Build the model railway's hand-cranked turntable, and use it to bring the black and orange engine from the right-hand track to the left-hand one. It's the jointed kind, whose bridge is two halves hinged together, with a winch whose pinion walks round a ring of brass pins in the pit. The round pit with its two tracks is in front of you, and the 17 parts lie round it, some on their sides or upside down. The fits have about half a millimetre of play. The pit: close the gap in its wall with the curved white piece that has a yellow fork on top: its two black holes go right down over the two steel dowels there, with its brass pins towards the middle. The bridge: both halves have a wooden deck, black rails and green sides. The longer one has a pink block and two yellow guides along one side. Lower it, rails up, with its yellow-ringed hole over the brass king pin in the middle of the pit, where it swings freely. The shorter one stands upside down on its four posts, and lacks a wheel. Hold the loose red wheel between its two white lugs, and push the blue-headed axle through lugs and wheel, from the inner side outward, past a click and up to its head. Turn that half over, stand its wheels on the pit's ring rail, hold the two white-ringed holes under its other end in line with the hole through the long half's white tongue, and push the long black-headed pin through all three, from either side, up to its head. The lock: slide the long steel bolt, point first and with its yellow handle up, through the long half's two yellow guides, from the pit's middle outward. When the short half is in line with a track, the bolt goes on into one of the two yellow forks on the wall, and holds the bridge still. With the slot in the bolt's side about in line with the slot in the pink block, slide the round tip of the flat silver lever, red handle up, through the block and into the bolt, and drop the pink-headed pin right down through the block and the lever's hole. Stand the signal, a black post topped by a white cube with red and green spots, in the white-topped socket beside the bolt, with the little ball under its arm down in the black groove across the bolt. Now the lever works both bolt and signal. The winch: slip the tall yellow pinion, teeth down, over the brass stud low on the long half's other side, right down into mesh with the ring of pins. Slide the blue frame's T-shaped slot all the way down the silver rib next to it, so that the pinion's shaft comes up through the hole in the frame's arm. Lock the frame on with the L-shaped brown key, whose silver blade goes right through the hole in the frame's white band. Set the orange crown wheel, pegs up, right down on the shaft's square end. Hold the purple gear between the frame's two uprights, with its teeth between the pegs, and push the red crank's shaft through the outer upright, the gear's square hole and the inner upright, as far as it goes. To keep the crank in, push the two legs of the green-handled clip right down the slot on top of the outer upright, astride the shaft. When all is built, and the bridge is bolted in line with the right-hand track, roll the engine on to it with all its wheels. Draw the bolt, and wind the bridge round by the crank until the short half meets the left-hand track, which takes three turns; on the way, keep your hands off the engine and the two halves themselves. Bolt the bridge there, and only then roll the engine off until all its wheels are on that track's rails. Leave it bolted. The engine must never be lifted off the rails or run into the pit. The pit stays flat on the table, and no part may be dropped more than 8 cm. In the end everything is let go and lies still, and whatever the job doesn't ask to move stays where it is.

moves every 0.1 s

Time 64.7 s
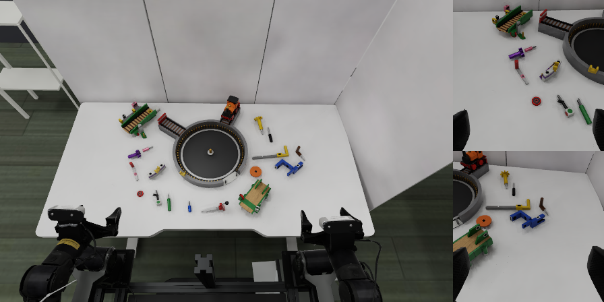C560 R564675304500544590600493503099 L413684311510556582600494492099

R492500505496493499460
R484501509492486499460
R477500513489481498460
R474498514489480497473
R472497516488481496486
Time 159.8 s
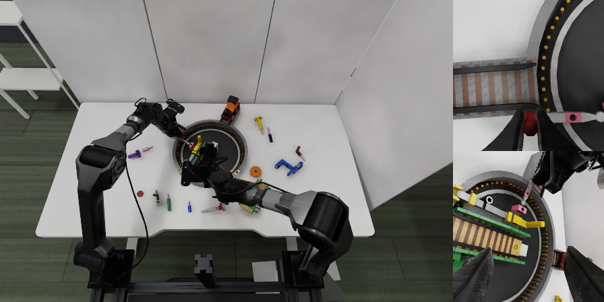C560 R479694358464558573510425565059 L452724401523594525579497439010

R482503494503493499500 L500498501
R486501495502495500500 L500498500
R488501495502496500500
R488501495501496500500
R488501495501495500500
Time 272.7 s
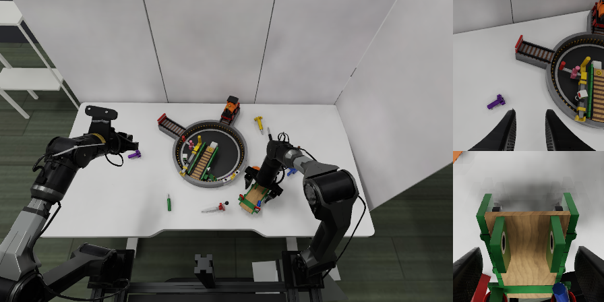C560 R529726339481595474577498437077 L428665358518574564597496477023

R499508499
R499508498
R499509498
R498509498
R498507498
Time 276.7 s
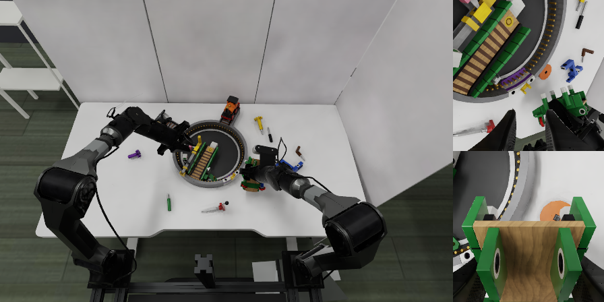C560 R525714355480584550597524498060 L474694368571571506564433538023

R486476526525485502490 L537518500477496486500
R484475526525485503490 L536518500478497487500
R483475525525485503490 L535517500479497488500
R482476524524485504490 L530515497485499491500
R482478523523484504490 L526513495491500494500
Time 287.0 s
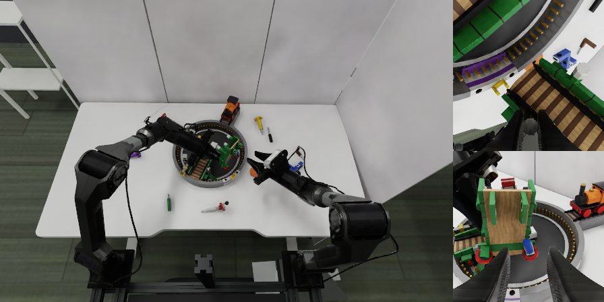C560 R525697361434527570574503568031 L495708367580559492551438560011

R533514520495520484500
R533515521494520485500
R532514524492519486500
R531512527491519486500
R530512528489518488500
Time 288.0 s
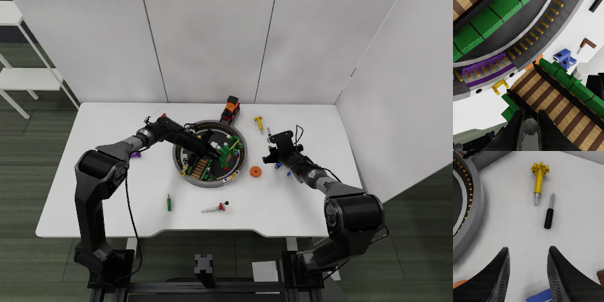C560 R547710379485565574595490528031 L495708367580559492551438560011

R516524530480516498500
R514525531479515500500
R507525532481511502500
R502523530484509503500
R501520526487507503500
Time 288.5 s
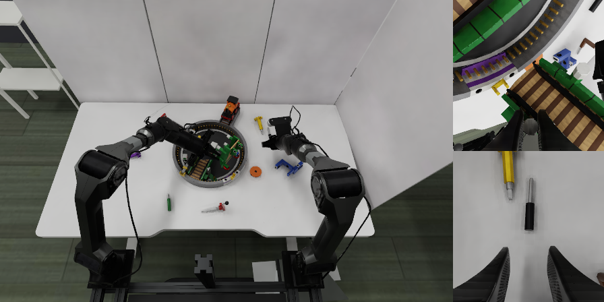C560 R551719392496581559599496513031 L495708367580559492551438560011

R501513516491504502500
R500510513494502502500
R498509512496501501500
R497509513
R497509511
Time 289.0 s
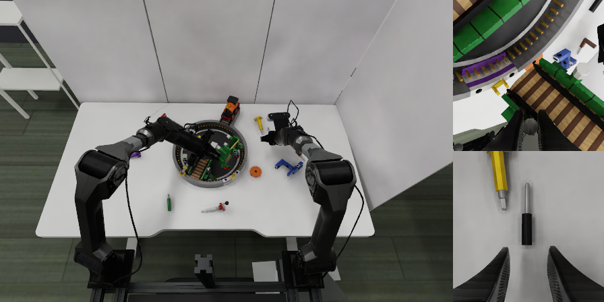C560 R551723398496584554600498510031 L495708367580559492551438560011

R498506509
R498506506
R498507505
R498508504
R498509505
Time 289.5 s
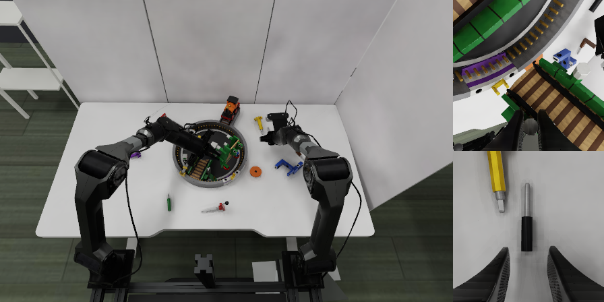C560 R550727399496585552600498510031 L495708367580559492551438560011

R498505505
R498502506
R498499505
R498498505
R498498505
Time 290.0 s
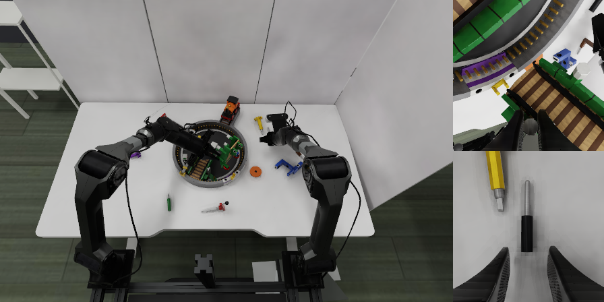C560 R550728400496585552600498510031 L495708367580559492551438560011

R498498505
R498499503
hold
hold
hold
R499506502
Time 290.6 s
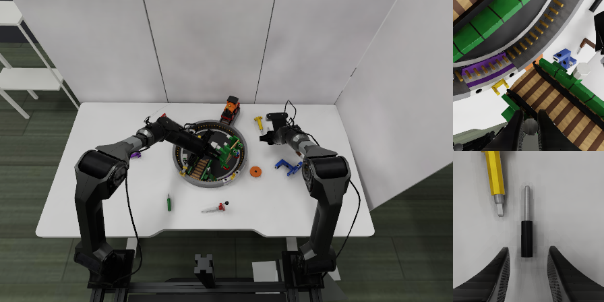C560 R550728401496585553600499509031 L495708367580559492551438560011

R499510503
R498512504
R498508503
R498506503
R498506503
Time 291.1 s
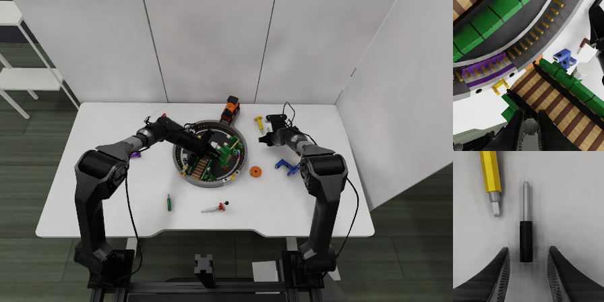C560 R550732402497585552600499509031 L495708367580559492551438560011

R498507504
R498507504
R498506503
R498504503
R498502502
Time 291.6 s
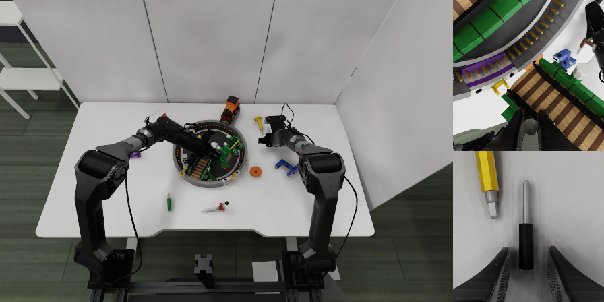C560 R550735403497585552600499509031 L495708367580559492551438560011

R498500501
R498499501
R498499501
R498499500
hold
hold
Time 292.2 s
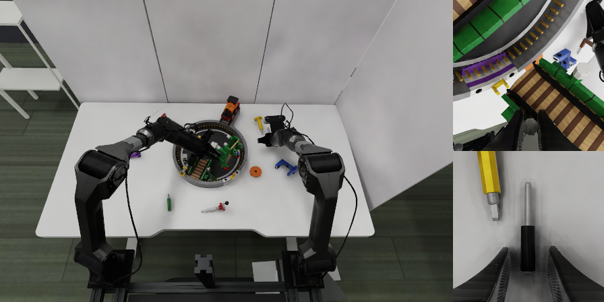C560 R550735403497585553600498509031 L495708367580559492551438560011

hold
hold
hold
R500500500500500500470
R500500500500500500470
R500500500500500500484
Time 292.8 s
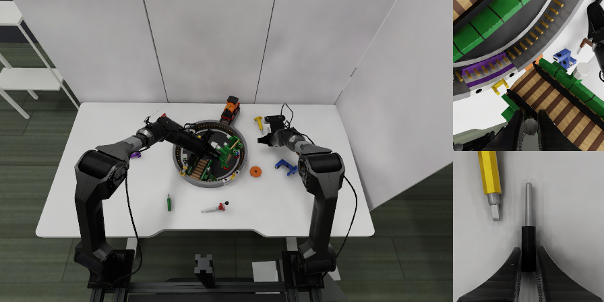C560 R550735403496585553600498509012 L495708367580559492551438560011

R500500500500500500490
R500500500500500500490
R500500500500500500490
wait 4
R500490499 L493491495501499500490
R499480499 L485483489502498500490
R493480495498495499490 L478475485505499500490
R487482491497490499490 L475471485508499500490
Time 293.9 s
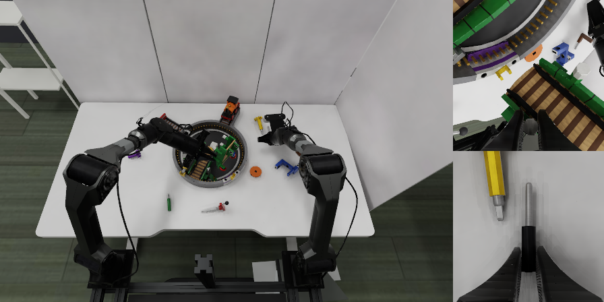C560 R549731402496585552599498512012 L491702363581559495550437559011

R483486489496487498490 L472470485511500500490
R487491491497490499490 L480481490508501501490
R485492490497489499490 L479482492511503502490
R482493488496486499490 L476480491515504503490
R481493488496486499490 L477480491516505503490
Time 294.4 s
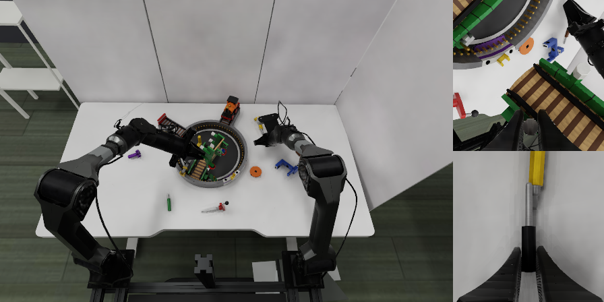C560 R543730398489588546596497529012 L481691359581559503550428548011

R477494485496483500490 L477478494519506504490
R474493484496481500490 L476479497521507505490
R471492482496478501490 L477481500523509506490
R470492480496476502490 L478483502523510507490
R469492480497476503490 L481486506523511508490
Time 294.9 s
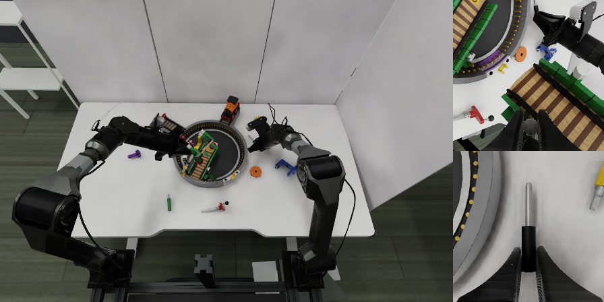C560 R533729392477590537584499554012 L473682358579560512557421521011

R469491481498476504490 L483487509523512509490
R469491481499476505490 L486488513523513509490
R468492480499475505490 L488489515523513510490
R459492476499472506490 L490492518522513510490
R452492471498469507490 L491495520521514511490
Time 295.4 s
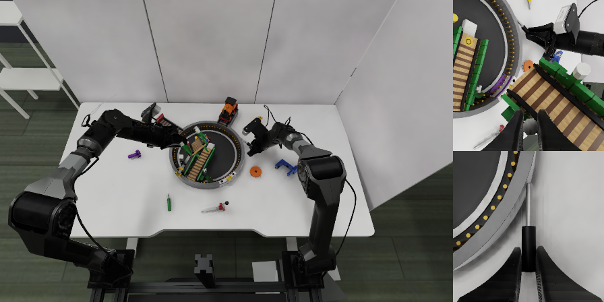C560 R528728390466588532568500573011 L468677362575564518566426487011

R449494468498469508490 L494498523520515511490
R448497468498470509490 L495503525519515512490
R456504473497477507490 L498507527518516512490
R465510478497484506490 L499509529517516512490
R474509482496489504490 L502512532517517512490
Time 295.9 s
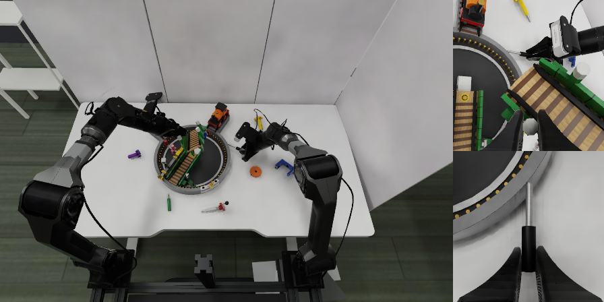C560 R518728386454585525550502587011 L467677371570569519569443455011

R479507483496491503490 L505514532517517512490
R481505483495492502490 L509517534516518512490
R481505482495492502490 L511519535516519512490
R481505482495493502490 L514522537515519511490
R481504482495493502490 L516524537515518511490
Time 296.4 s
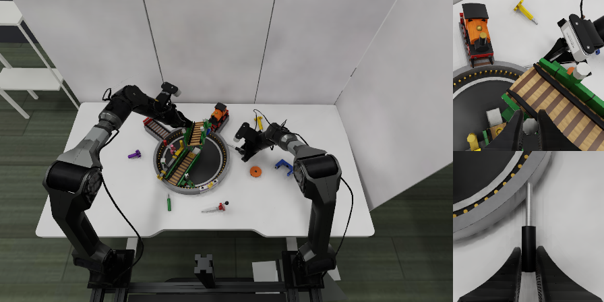C560 R517728386453585524549502587011 L470683384565574517560464429011

R483504483495493502490 L513519527511513508490
R486503485496493502490 L514520527510512507490
R491502488497495501490 L517522530511512507490
R497501493498498500490 L518523531511512507490
R502500499 L520527530511511506490
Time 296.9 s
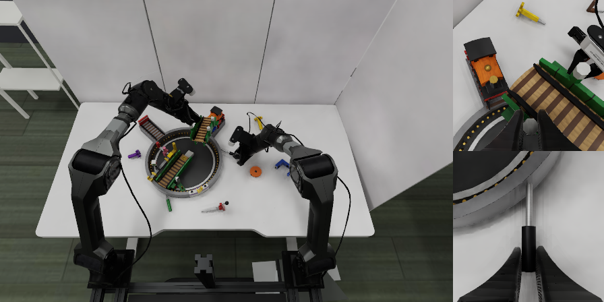C560 R511729382450585517542506590011 L476691395561577516549479415011

R505500502 L521527531510510505490
R506500503 L523528532511510505490
R505500503 L518521525509507504490
R505500503 L518523522508506503490
R505500503 L520524523508505502490
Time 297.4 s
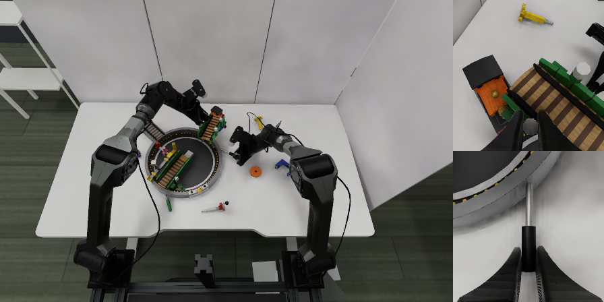C560 R511729381450585517542507590011 L484700403561578516538489408011

R505500503 L520525526509505502490
R504499504 L516530526508502502490
R504499504 L510537523506500502490
R503499504 L504530517504499502490
R503499504 L501528514503499502490
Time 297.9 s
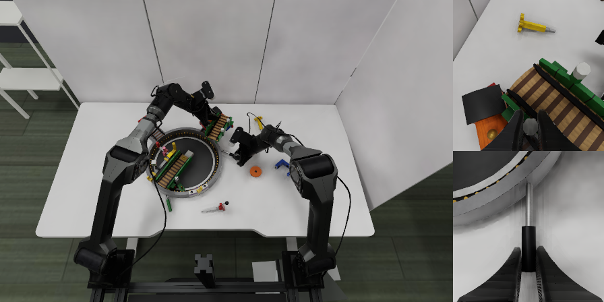C560 R512730381450585516543508590011 L491705408562576517532495406011

R503498504 L501531514503498502490
R503498504 L499532513503498502490
R502498504 L497535513502497502490
R502498504 L494537511500497503490
R502499504 L494527511501497502490
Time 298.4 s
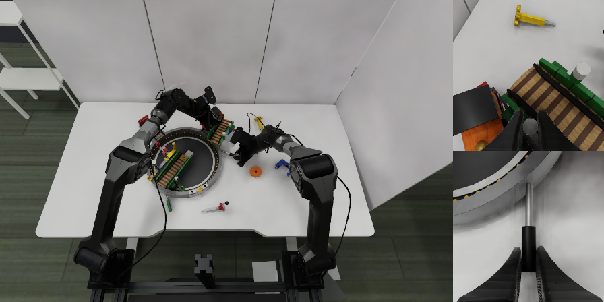C560 R512730381450585516542507590011 L492713408562577516531494405011

R501499503 L493520513503497502490
R501498503 L494513513504497501490
R500499502 L494512513504496501490
R500499502 L493511513503496501490
R500499502 L493511512503496501490
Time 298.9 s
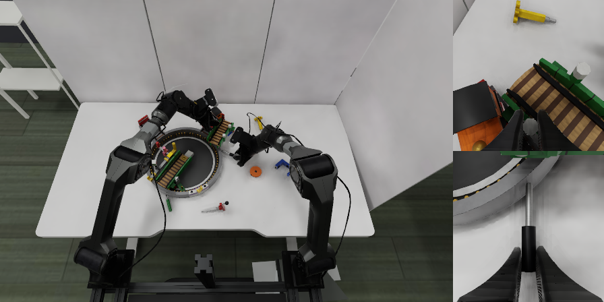C560 R512730381450585516542507590011 L492714408562577516531495405011

L493511512503496501490
L493511512502496502490
L493511512502496502490
L493510511502496502490
L493509510502497502490
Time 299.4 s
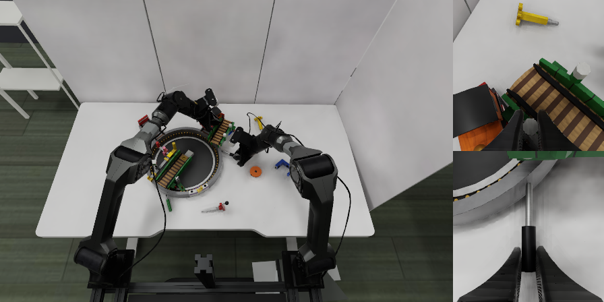C560 R512730381450585516543508590011 L493714409563576518532496405011

L493509508501497502490
L493508506
L494508503
L494508501
L494508500
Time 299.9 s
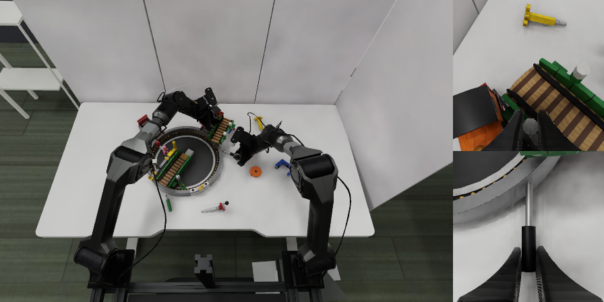C560 R512730381451585517543507590011 L493714410562576521534498406011

L494508500
L495507500
L495507500
L494508500
L495507500
L495507500
L495507500
L495507500
R504500498 L497505496
R509500496 L499502493
R509496494 L500499490
R509494493 L502497487
R507491494 L504493487
R506490494 L506489487497502501490
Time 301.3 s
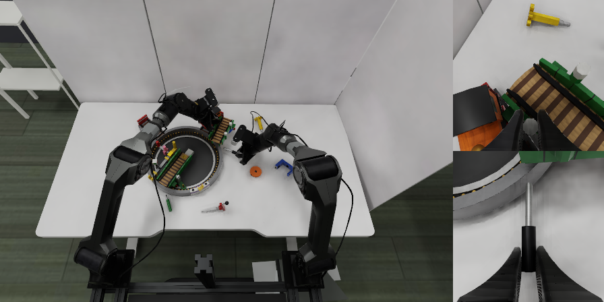C560 R514726382450585519543504590011 L493715410561576524536500407011

R506489492 L508485486497503500490
R505489492 L510482485497503500490
R505489493497500500490 L512478485497504500490
R505488493 L514474484497504499490
R505489494 L513475484497504499490
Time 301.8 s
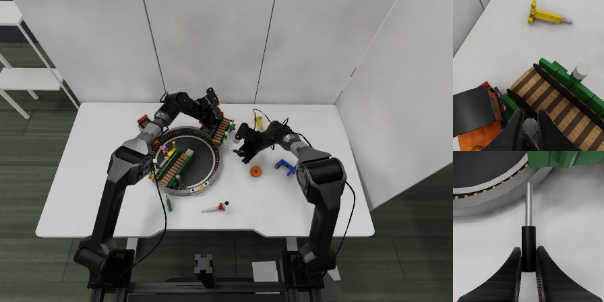C560 R515721380450585518542505591011 L493714411558578524538500407011

R504489496 L513476484498505498490
R504490497 L513477484499505498490
R503493498 L513477484499505498490
R502496498 L513477484499505498490
R502498498 L513477484499505497490
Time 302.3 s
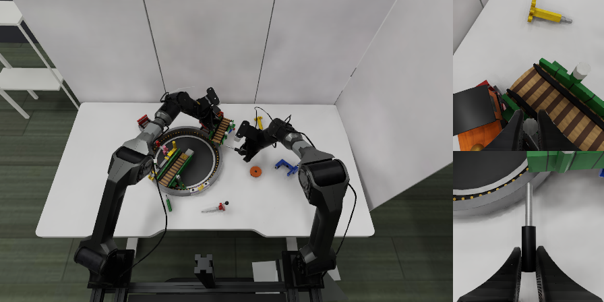C560 R516719380450585518542506591011 L493714410558578523538499407011

R502499498 L511478487499505497490
R502499498 L510481489499504497490
R502499498 L510488491499503498490
R501499498 L508495493
L505499496
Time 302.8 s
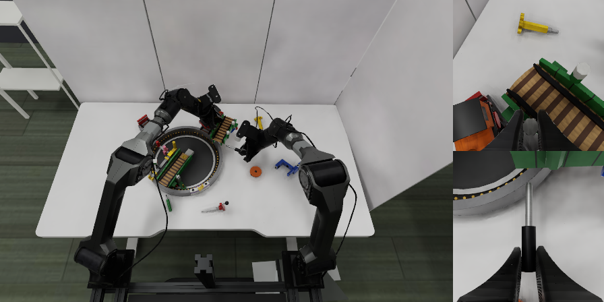C560 R516718379450585517542506590011 L496709407560577520534498406011

hold
hold
L499501501
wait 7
L495489496
L491478491501500500490
L485467486502501500490
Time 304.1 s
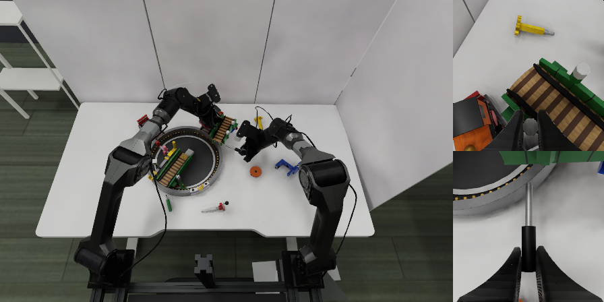C560 R516718379450585517542507590011 L494705405560577520535498406011

L483461484503501499490
L483464485503501499490
L481468484503502499490
L478470482504502500490
L476471481504503500490
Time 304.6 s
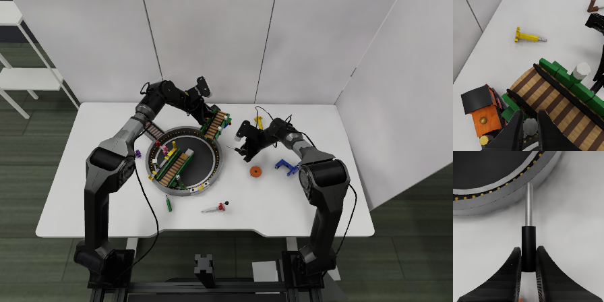C560 R516718379450585517542507590011 L487690399561575523534501406011

L470475482505503500490
L466479483505504500490
L465485484505504500490
R495498498500501501490 L467503492503504501490
R489494497 L470521498500504501490
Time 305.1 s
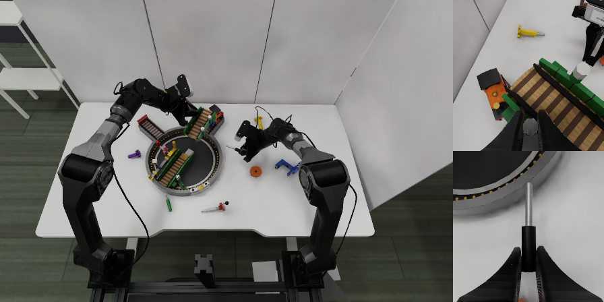C560 R516718379450585517543507590011 L473682394563574525530507405011

R487493497501502502490 L473531502498504502490
R478494494501503502490 L481538506497504501490
R471496492501503503490 L489544510496504501490
R466497491500505503490 L494549511494504501490
R462501491499506504490 L497551512494503501490
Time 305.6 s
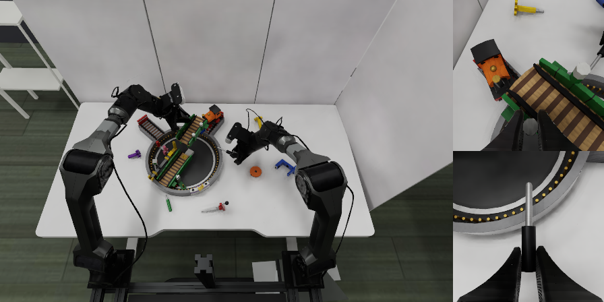C560 R507716375449584517544509589011 L467697397563575519526503403011

R460505490498507504490 L500548514495503501490
R463507491498506503490 L501540513496503501490
R466511491497506502490 L502534511498502501490
R471515492496505502490 L502529508498502500490
R475517493496505502490 L502525507
